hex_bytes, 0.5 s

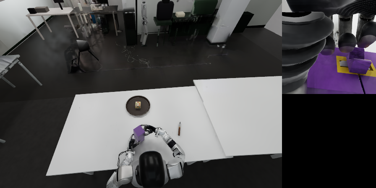R -6 912 359, -84 -1 -55, 55 1 -84, 68, tips -13 -63 135, -13 -146 129, 4 -79 86, 19 -84 84, 33 -87 74. L -52 1001 331, 79 26 55, -57 0 82, 69, tips -18 58 138, -20 143 132, -1 79 85, 14 83 83, 28 83 77. Camera 1062, -1 77 64, 100 2 0

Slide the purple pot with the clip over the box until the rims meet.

81180B8048047ED7F9B4C800800800800800800800800800800800800800800800800800800800800800B0B800800800800800800800800800800800800800800800
